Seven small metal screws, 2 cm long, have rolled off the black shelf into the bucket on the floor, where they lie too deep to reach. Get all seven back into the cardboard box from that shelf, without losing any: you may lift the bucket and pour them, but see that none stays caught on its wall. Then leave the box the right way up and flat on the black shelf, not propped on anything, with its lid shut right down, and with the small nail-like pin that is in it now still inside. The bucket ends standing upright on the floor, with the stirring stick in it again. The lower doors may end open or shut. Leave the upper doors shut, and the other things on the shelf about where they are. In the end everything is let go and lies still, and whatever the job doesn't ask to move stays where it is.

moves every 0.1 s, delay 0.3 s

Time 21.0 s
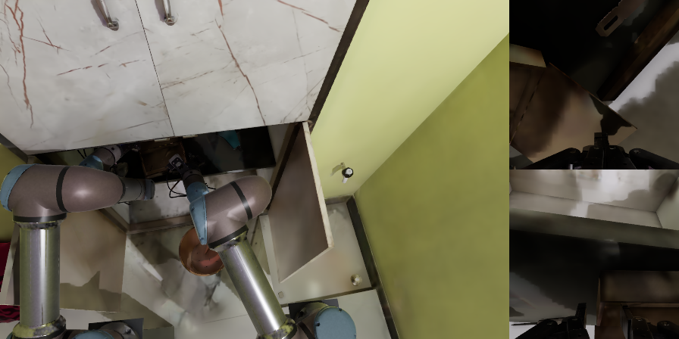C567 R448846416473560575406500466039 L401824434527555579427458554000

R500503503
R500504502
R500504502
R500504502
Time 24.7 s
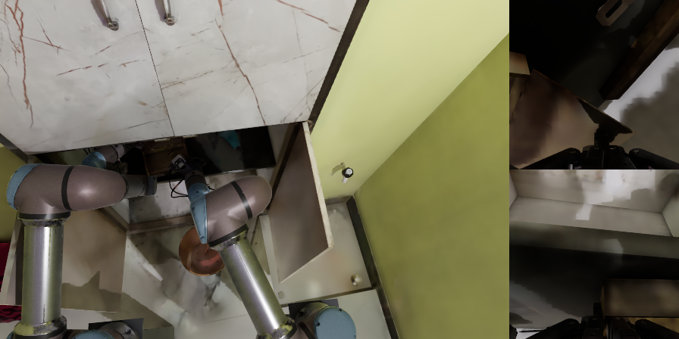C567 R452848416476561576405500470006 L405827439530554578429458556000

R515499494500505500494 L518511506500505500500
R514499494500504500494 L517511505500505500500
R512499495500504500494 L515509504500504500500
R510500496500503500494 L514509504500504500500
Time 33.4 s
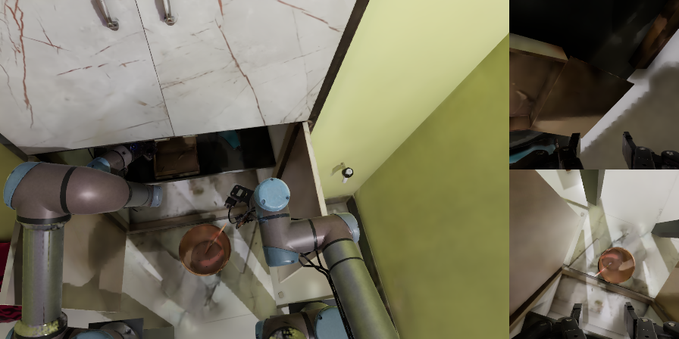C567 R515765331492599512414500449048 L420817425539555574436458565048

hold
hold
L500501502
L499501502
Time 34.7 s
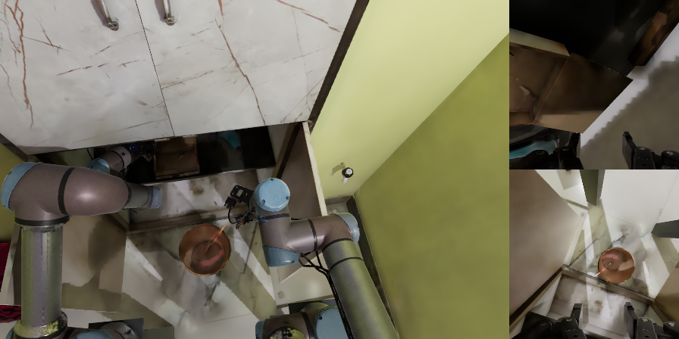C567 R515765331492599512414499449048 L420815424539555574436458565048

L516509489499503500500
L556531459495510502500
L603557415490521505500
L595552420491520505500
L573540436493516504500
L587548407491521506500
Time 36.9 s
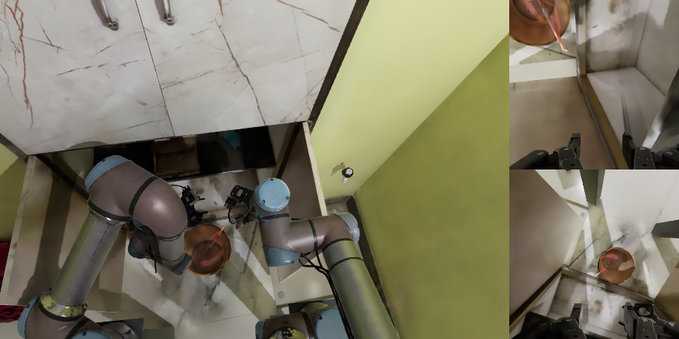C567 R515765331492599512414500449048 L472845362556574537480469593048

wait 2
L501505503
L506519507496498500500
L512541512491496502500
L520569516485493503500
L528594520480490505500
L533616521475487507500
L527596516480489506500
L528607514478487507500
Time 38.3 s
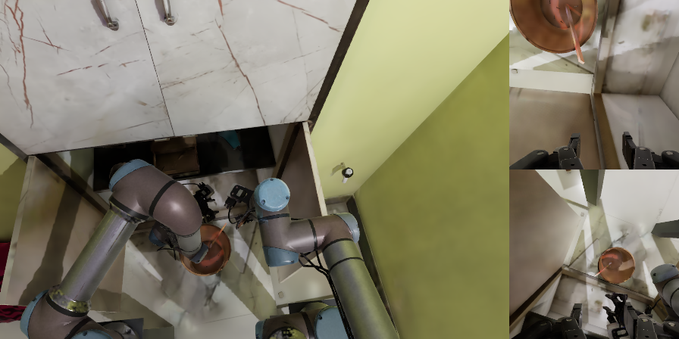C567 R515765331492599512414500449048 L482877370547585525468490594048

L517607493480485512500
L515608489480485513500
L512602486481485513500
L509588485484487512500
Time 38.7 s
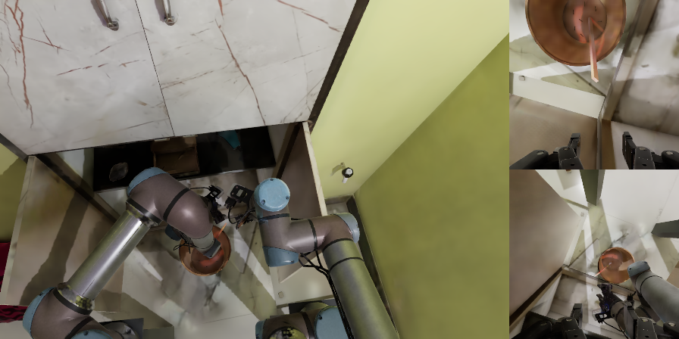C567 R515765331492599512414500449048 L488905372538592513456505590048

L505567486488490510500
L502544489492494507500
L500527492495497504500
L499515494497498502500
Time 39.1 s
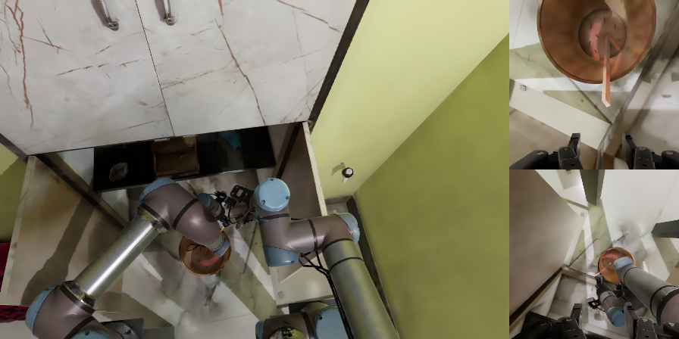C567 R515765331492599512414500449048 L492928370527596503445513582048

L499509496
L499505496
L499504496
L499503497
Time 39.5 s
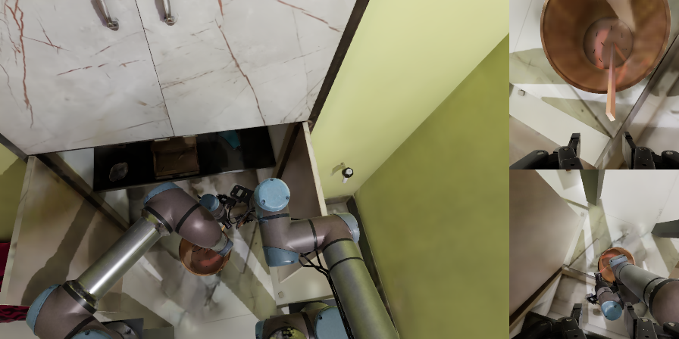C567 R515765331492599512414500449048 L492936369523597499441515579048

L499502497
hold
hold
hold
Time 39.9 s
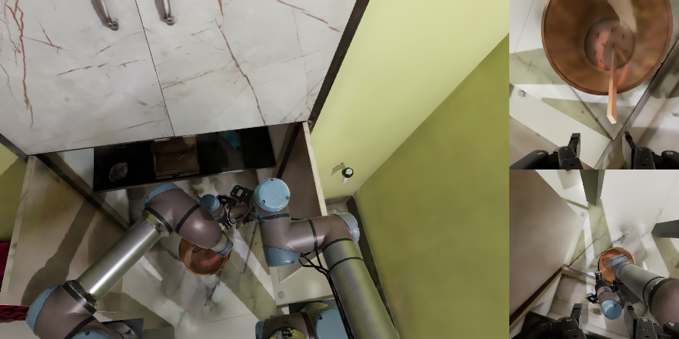C567 R515765331492599512414500449048 L492937368523597498440515579048

hold
L500502501500500502500
L502510503498497508500
L503518504497494516500
L504524504496491523500
L504525504496490528500
L504522504497490529500
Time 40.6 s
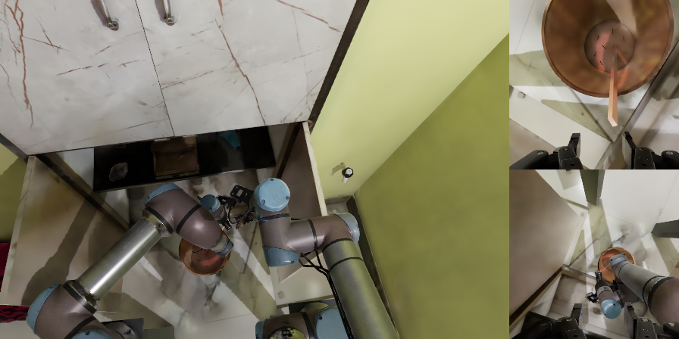C567 R515765331492599512414500449048 L492938368521598498440515578048

L503515503498492524500
L502509502499494517500
L501504502500497510500
L500502501500498506500
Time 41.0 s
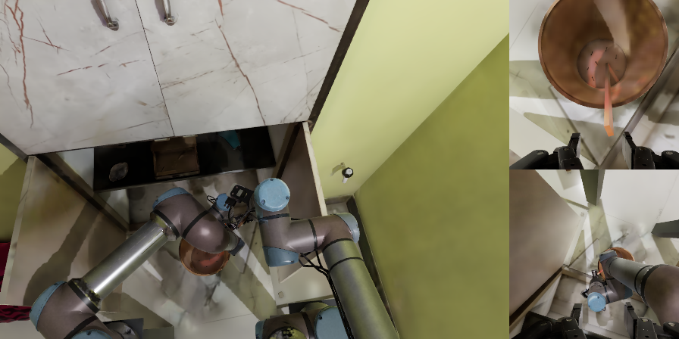C567 R515765331492599512414500449048 L493944368500600495432504573048

L500501501500499503500
hold
hold
hold
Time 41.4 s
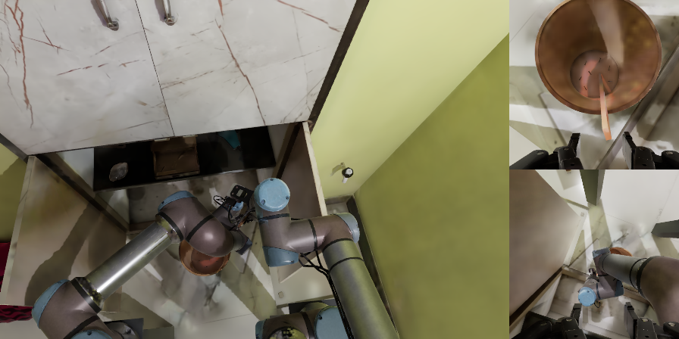C567 R515765331492599512414500449048 L493946369489599494429497570048

hold
hold
hold
L498512500501498500500
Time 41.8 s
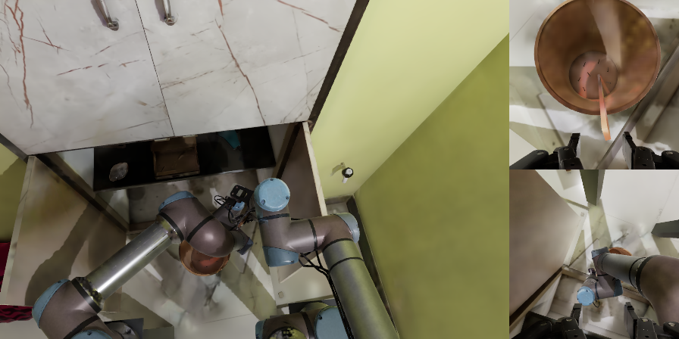C567 R515765331492599512414500449048 L493946369488599494429496570048

L492538500503492502500
L486563499505486504500
L483568498506485505500
L485554498505488504500
L490536497503492503500
L494520498502496502500
L497510499
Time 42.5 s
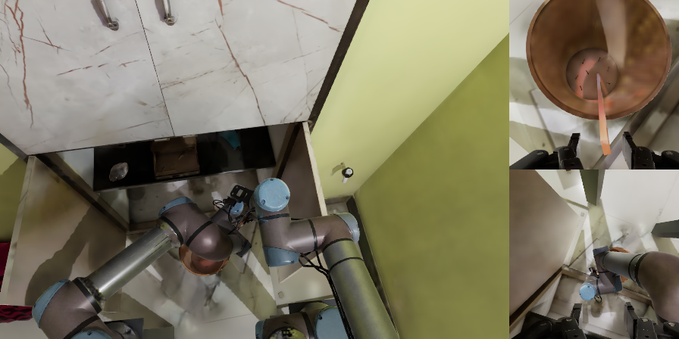C567 R515765331492599512414500449048 L491958369486599496423492563048

L499504499
hold
hold
hold
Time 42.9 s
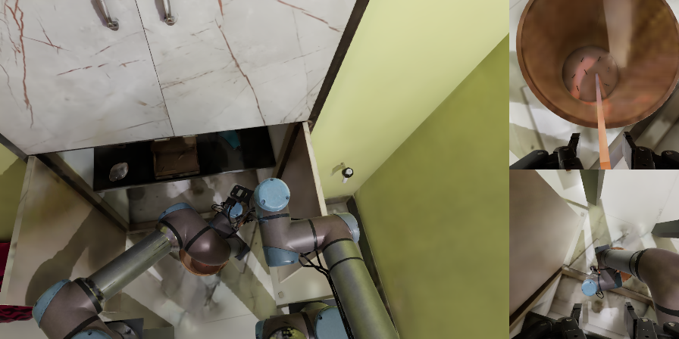C567 R515765331492599512414500449048 L489964368484599498420489559048

L500499500500500500460
L500499500500500500460
L500499501500500500460
hold
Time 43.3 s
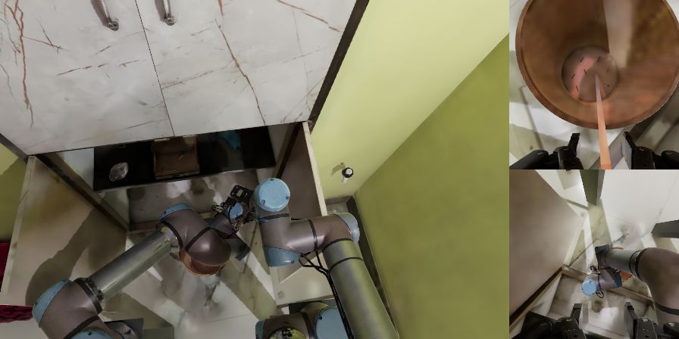C567 R515765331492599512414500449048 L489965368484599498420488559048

L501499501500500500460
L501498501500500500475
L501499501500500500490
L501498501500500500491
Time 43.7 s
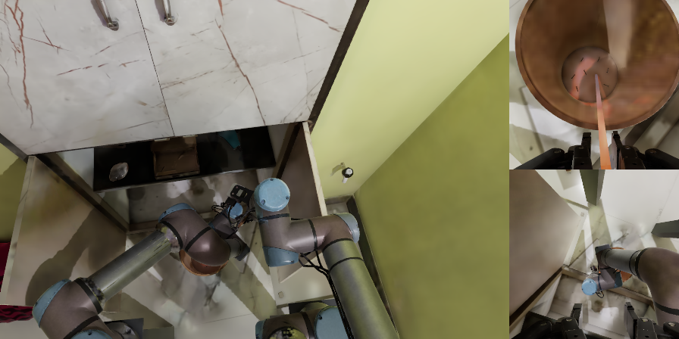C567 R515765331492599512414500449048 L489965368484599498420488559017

L501499501500500500491
hold
hold
hold
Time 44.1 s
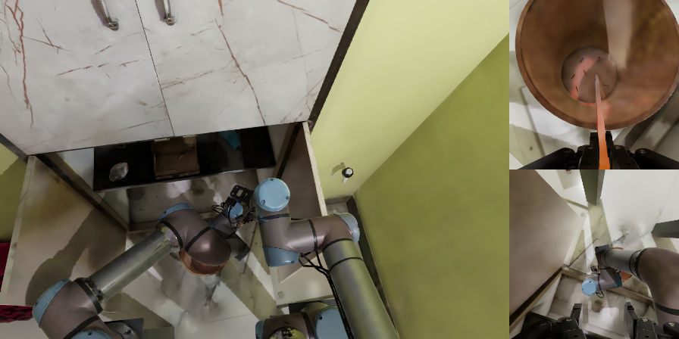C567 R515765331492599512414499449048 L489964368484599498420488559009

L500489500
L500478500
L500464500
L500453500
L497443499499498498491
L494436498498497497491
L484427495496492495491
L476420493495489493491
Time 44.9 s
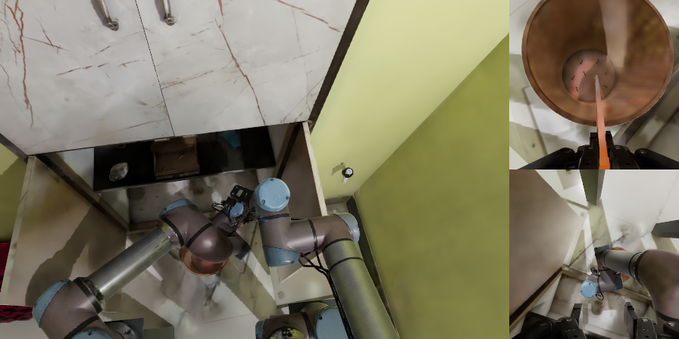C567 R515765331492599512414499449048 L489957368484599498420488559009

L469415488495485493491
L474434489496488494491
L473433486497486495491
L475431481499486498491
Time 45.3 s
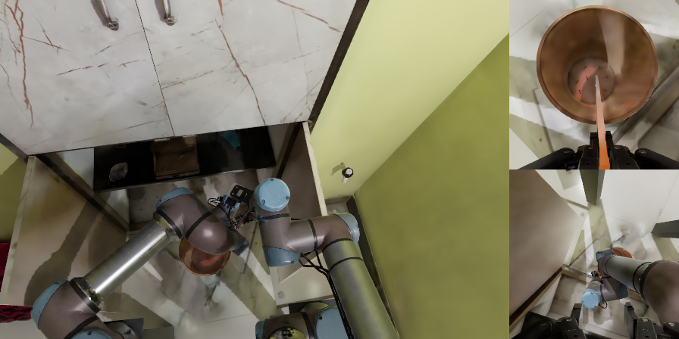C567 R515765331492599512414499449048 L486940368487599494417493555009

L475424475501485500491
L476418469505484503491
L482436475505488503491
L483434472507488505491
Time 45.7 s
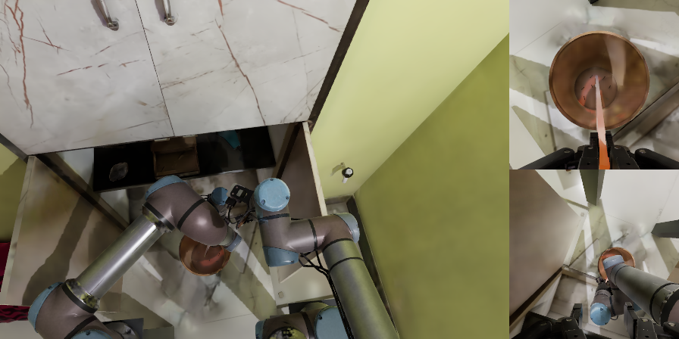C567 R515765331492599512414499449048 L480923364492599490411498545009

L483433469510487505491
L480426464512485506491
L475422459513483506491
L479439467511486505491
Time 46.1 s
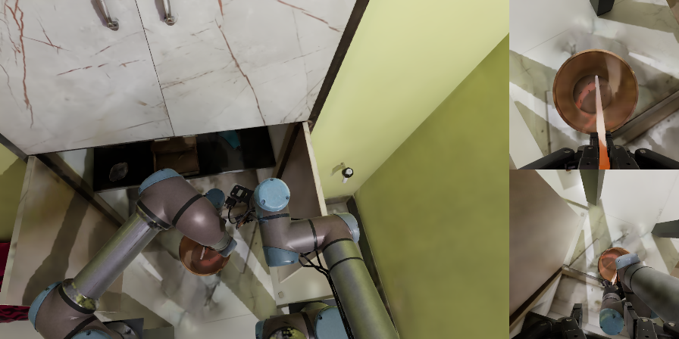C567 R515765331492599512414499449048 L475905358491599493406494535009

L475439466510485504491
L470440464510483503491
L464435460510480502491
L458432456510478501491
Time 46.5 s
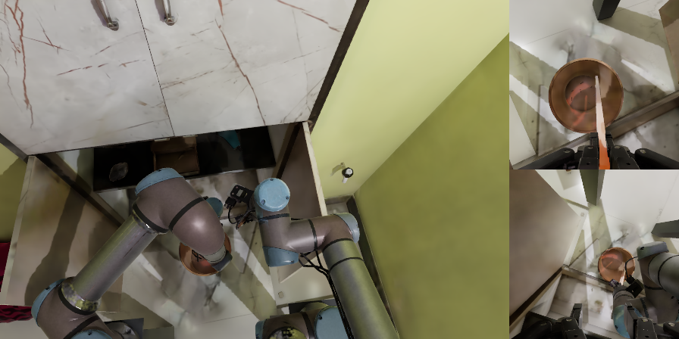C567 R515765331492599512414499449048 L470888349486599502403486521009

L466447466507483501491
L463447465507482500491
L460446463506481500491
L455441459507478499491
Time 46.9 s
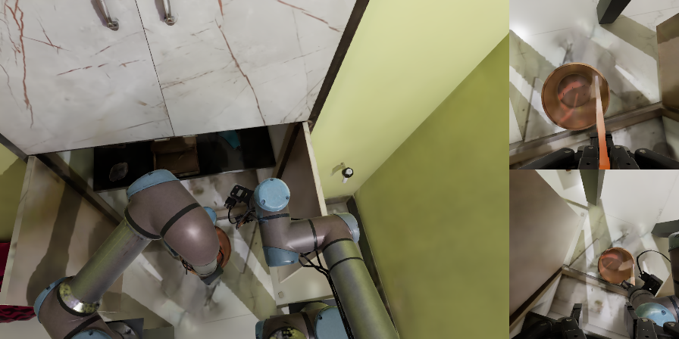C567 R515765331492599512414499449048 L462873340483598507402483505009

L449437456507476498491
L460451466505481498491
L458451465505480498491
L455449464504480497491
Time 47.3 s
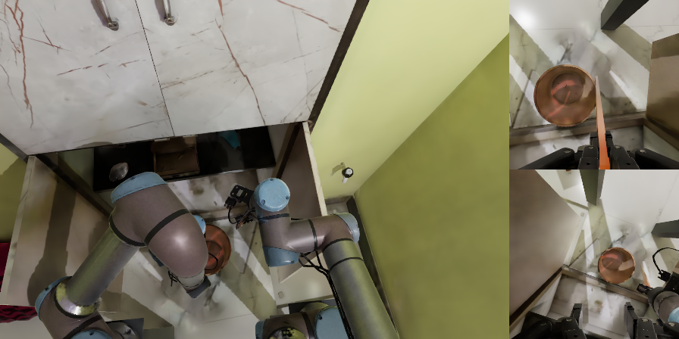C567 R515765331492599512414499449048 L453860332482598510402483488009

L450444461504478497491
L445440458504476496491
L455454467503481496491
L454453466503480496491
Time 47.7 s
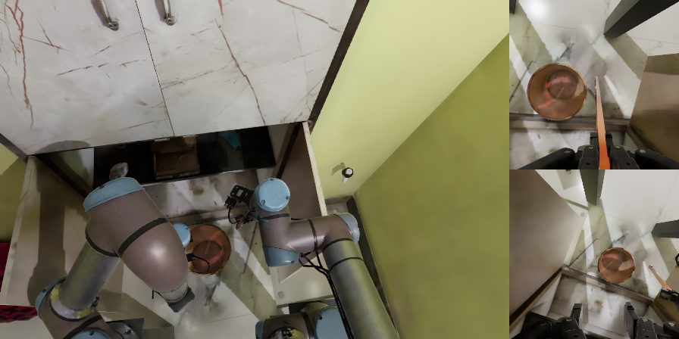C567 R515765331492599512414499449048 L442847323482598511405486471009

L451452467502479494491
L445447465501477493491
L441446465500476491491
L440446466499476490491
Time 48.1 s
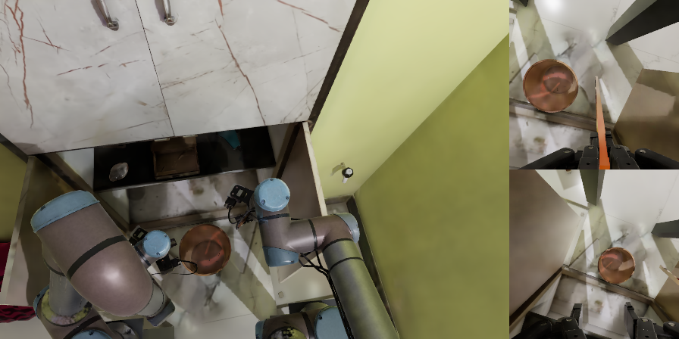C567 R515765331492599512414499449048 L431834314484598511412490454009

L448455471498480490491
L456464476498483492491
L470476483498489494491
L481486489499493496491
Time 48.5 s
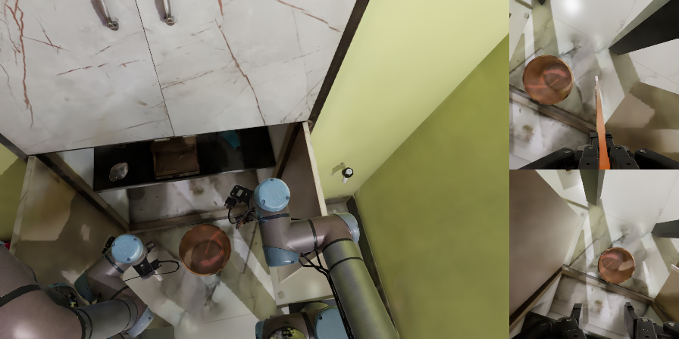C567 R515765331492599512414499449048 L417820307489599509422497438009

L490493493499497498491
L495497496
L497499497
L498500498
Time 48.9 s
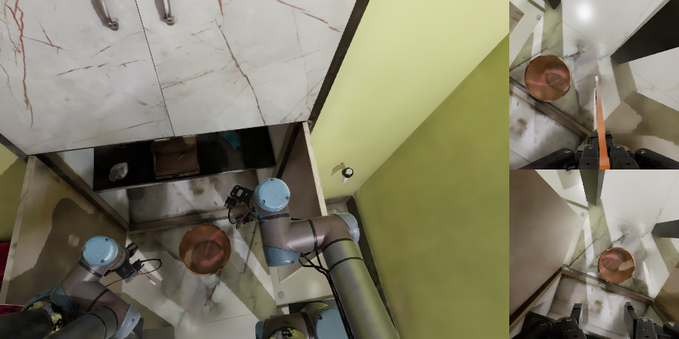C567 R515765331492599512414499449048 L409813302493600507429500430009

hold
hold
hold
hold
